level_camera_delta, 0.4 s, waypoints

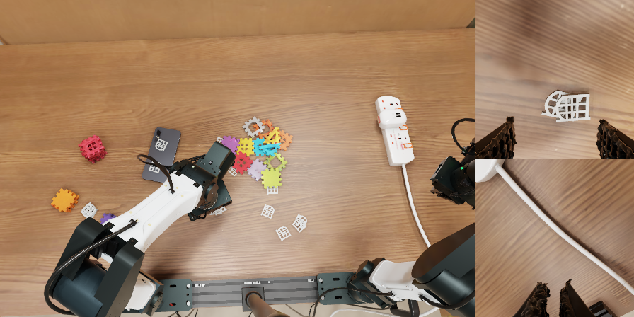R 451 764 187, -1 100 -1, 77 0 -64, 6. L -79 857 176, 5 100 2, 91 -5 41, 53. Camera 908, -1 94 33, 100 1 0

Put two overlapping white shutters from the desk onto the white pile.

R500500500500500500499 L519512503503492501501
